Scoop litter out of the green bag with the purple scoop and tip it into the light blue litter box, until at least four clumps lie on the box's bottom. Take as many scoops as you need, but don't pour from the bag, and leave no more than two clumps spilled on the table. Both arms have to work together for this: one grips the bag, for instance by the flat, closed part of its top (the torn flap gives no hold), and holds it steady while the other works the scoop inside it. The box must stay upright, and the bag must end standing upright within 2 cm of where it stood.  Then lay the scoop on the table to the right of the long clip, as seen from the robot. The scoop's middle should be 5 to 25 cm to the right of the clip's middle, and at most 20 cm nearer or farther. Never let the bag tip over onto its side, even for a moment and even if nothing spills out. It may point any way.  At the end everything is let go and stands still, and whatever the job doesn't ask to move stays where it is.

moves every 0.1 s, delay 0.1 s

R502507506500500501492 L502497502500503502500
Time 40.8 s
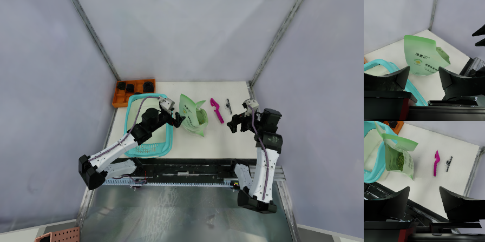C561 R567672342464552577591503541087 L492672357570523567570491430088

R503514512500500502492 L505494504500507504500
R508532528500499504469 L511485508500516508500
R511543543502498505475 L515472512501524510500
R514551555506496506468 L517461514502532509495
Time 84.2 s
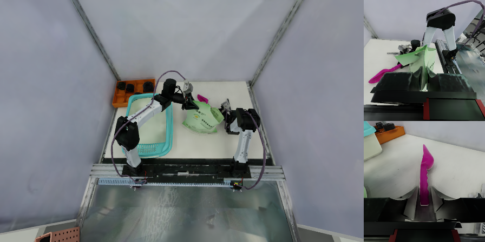C561 R556742403439515578579502561040 L519676369597520483486484402011

R497500502502498499500 L501501502503500500490
R496501504504498499500 L501501502503500500490
R495502504504497499500 L501501502503500500490
R494503506505497498500 L501501502503500500490
R495503506505498498495 L501501502503500500490
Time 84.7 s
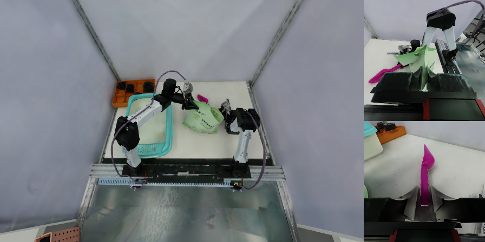C561 R555742403438515577578502562040 L519676369597520483486484402011

R496503505505499498495 L501501502503500500490
R497503504505500498500 L501501502503500500490
R497503503505500498500 L501501502503500500490
R497503503505500498500 L501501502503500500490
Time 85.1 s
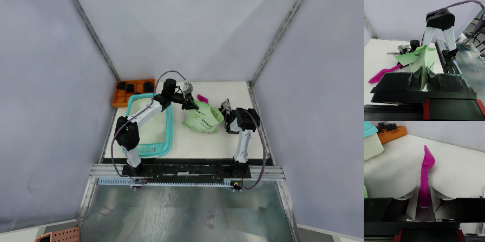C561 R555742404437514577578502563036 L519676369597520483486484402011

R497503504505500498500 L501501502503500500490
R497503503504500498465 L501501502503500500490
R499502502502500499465 L501501502503500500490
R501502501501500499478 L501501502503500500490
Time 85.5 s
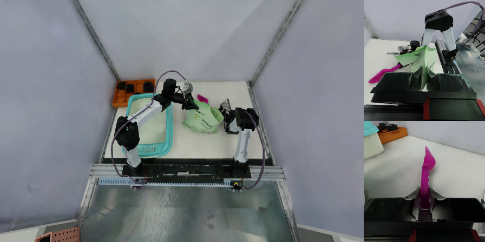C561 R554742404437512577577499564022 L519676369597520483486484402011

R501502501500501500480 L501501502503500500490
R501502501500501500480 L501501502503500500490
R501502501499501500480 L501501502503500500490
R501499500 L501501502503500500490
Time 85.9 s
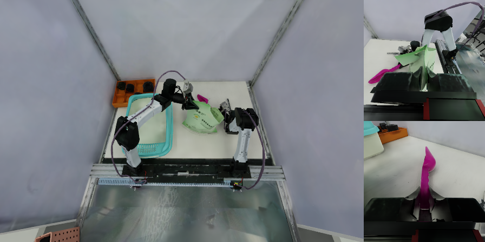C561 R554742405437511577577498564021 L519676369597520483486484402011

R501496500499500500490 L501501502503500500490
R500485499 L501501502503500500490
R500475498500500500490 L501501502503500500490
R502460500498501500490 L501501502503500500490
R504446502497501499490 L501501502503500500490
R506433503496502499490 L501501502503500500490
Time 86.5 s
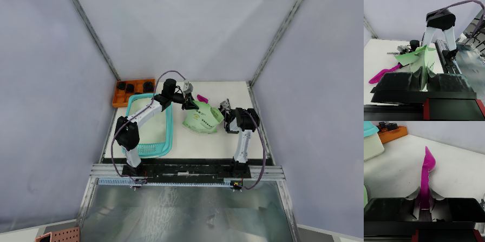C561 R554740404437515576577502564021 L519676369597520483486484402011

R509427504496503498490 L501501502503500500490
R511429502494505497490 L501501502503500500490
R512434501492506497490 L501501502503500500490
R513436496491507496490 L501501502503500500490
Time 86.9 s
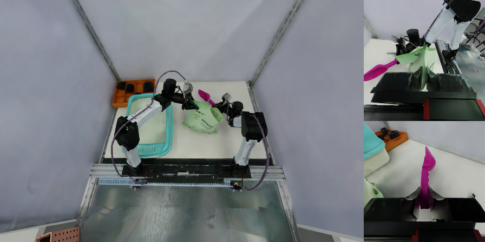C561 R555722405438521576578505562021 L519676369597520483486484402011

R513436492490508496490 L501501502503500500490
R512434486490509494490 L501501502503500500490
R511432482491510494490 L501501502503500500490
R509431474491511493490 L501501502503500500490
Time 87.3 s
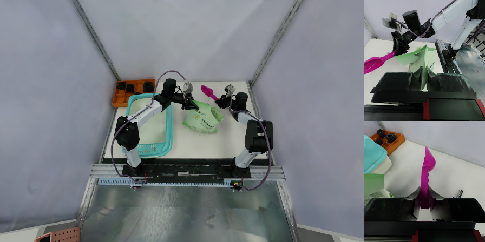C561 R558706403445533577582508556021 L519676369597520483486484402011

R508432467491511492490 L501501502503500500490
R508433458490513491490 L501501502503500500490
R509432451490514490490 L501501502503500500490
R509434441491514489490 L501501502503500500490
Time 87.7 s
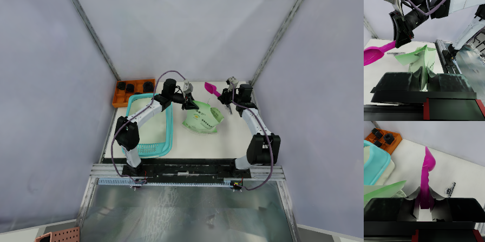C561 R558687395455545577588508547021 L519676369597520483486484402011

R511436433492514489490 L501501502503500500490
R512444425492513489490 L501501502503500500490
R514449421492512490490 L501501502503500500490
R515456419493510491490 L501501502503500500490
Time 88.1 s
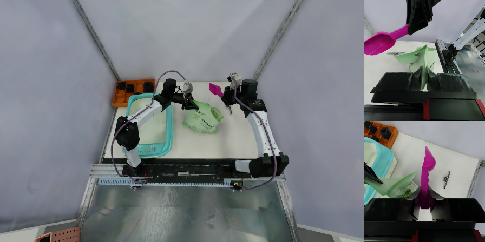C561 R558669377467557576592501539021 L519676369597520483486484402011

R516462418494509492490 L501501502503500500490
R516469419495507493490 L501501502503500500490
R515473421496506494490 L501501502503500500490
R515477427497504496490 L501501502503500500490
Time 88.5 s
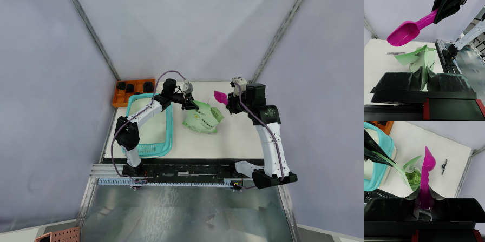C561 R559658355476565572593495536021 L519676369597520483486484402011

R515480431498503497490 L501501502503500500490
R515483437499502499490 L501501502503500500490
R514485440499501500490 L501501502503500500490
R513488448500501501490 L501501502503500500490
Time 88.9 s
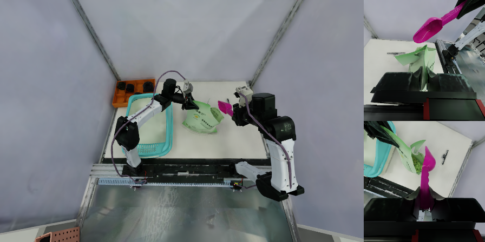C561 R561653335478570568592491539021 L519676369597520483486484402011

R512489455500501501490 L501501502503500500490
R509492467 L501501502503500500490
R507492477502503502490 L501501502503500500490
R505493488503504503490 L501501502503500500490
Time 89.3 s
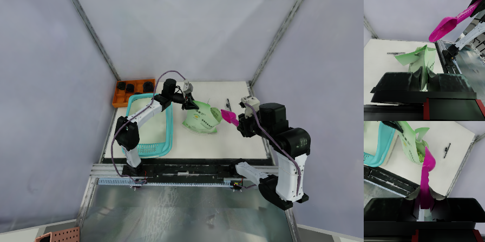C561 R564651321477572565590491542021 L519676369597520483486484402011

R504492495504504503490 L501501502503500500490
R504490499506505504490 L501501502503500500490
R503489500507504504490 L501501502503500500490
R503489501507504505490 L501501502503500500490
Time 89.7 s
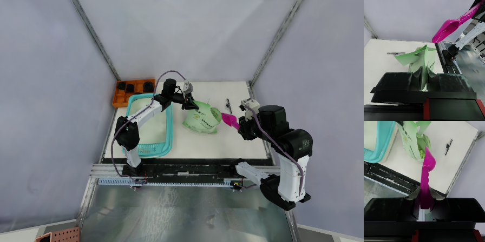C561 R564652319478574563590491543021 L519676369597520483486484402011

R502489501507504505490 L501501502503500500490
R501489501506504504490 L501501502503500500490
R498490502506501503490 L501501502503500500490
R497492504504500503490 L501501502503500500490
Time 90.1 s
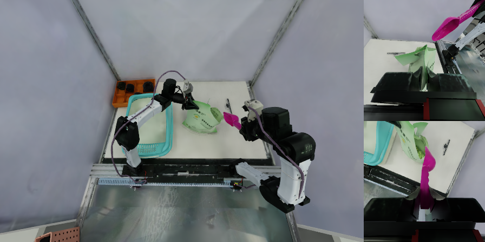C561 R565651318478572566591491539021 L519676369597520483486484402011

R499496506503502502490 L501501502503500500490
R500498504 L501501501503500500490
R498500501 L501501502503500500490
R498502500 L501501502503500500490
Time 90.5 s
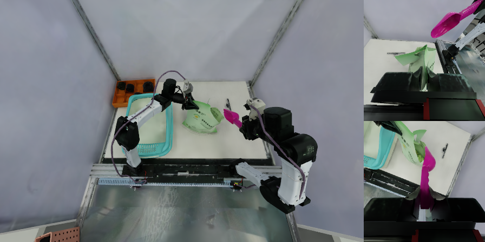C561 R565649319478569569593492537021 L519676369597520483486484402011

R499503499 L501501502503500500490
R500504499 L501501502503500500490
R500504500 L501501502503500500490
R500503500 L501501502503500500490
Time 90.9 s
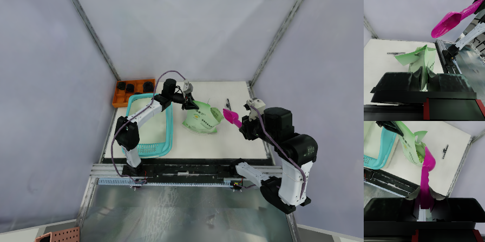C561 R565649319477568569592492538021 L519676369597520483486484402011

L501501502503500500490
L501501502503500500490
L501501502503500500490
R499501501499499499490 L501501502503500500490
R499502503498498498490 L501501502503500500490
R496503507497496497490 L501501502503500500490
R494504512495494495490 L501501502503500500490
R491506518494492493490 L501501502503500500490
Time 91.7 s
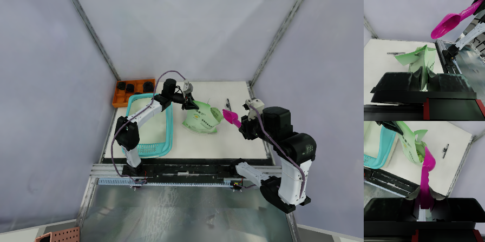C561 R564649320478570568592492539021 L519676369597520483486484402011

R490507522493490492490 L501501502503500500490
R489509522493489491490 L501501502503500500490
R488509520494488492490 L501501502503500500490
R489509518496486490490 L501501502503500500490
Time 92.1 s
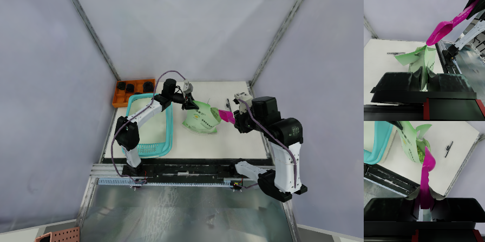C561 R561653327479578559588489546021 L519676369597520483486484402011

R489509518497484488490 L501501502503500500490
R491510519498479485490 L501501502503500500490
R494511521498477482490 L501501502503500500490
R496512524498477483490 L501501502503500500490
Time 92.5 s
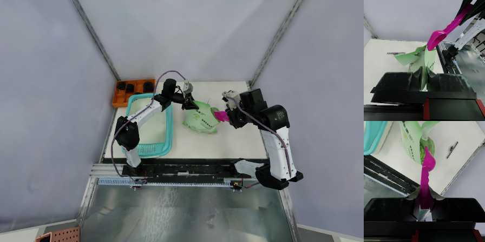C561 R558658334480585550579484559021 L519676369597520483486484402011

R495511526497477484490 L501501502503500500490
R494511526496482491490 L501501502503500500490
R493510527494487496490 L501501501503500500490
R493513523490494504490 L501501502503500500490
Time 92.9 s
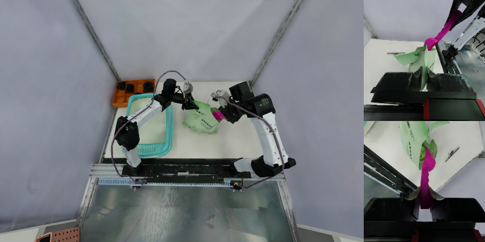C561 R557663342484590540565479573021 L519676369597520483486484402011

R492514521487500509490 L501501502503500500490
R491517516484506514490 L501501502503500500490
R490518513482510517490 L501501502503500500490
R490517509480517519490 L501501502503500500490
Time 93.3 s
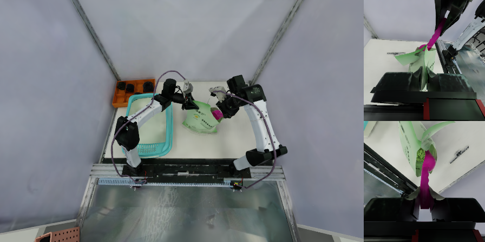C561 R556669350480594528567493573021 L519676369597520483486484402011

R491516506478523520490 L501501502503500500490
R491513502477528520490 L501501502503500500490
R491510500476531520490 L501501501503500500490
R491508497476533518490 L501501501503500500490
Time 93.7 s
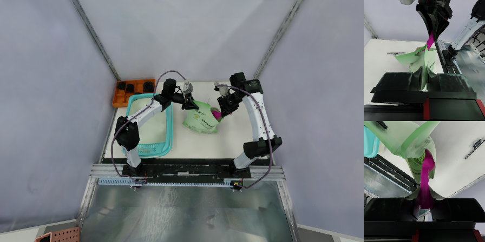C561 R555675354470594517582516556021 L519676369597520483486484402011

R491508496475534517490 L501501502503500500490
R492507495474535515490 L501501501503500500490
R492506495473536514490 L501501501503500500490
R492504495473537513490 L501501501503500500490
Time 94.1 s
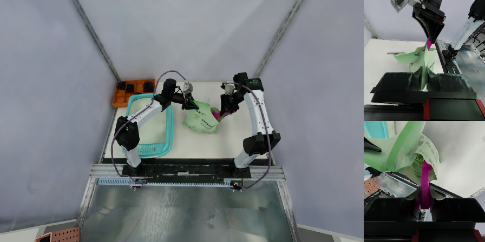C561 R553678356462592511591535522021 L519676369597520483486484402011

R492503494473538511490 L501501502503500500490
R492502494473538510490 L501501502503500500490
R493501494473539509490 L501501502503500500490
R494501494476534507490 L501501502503500500490
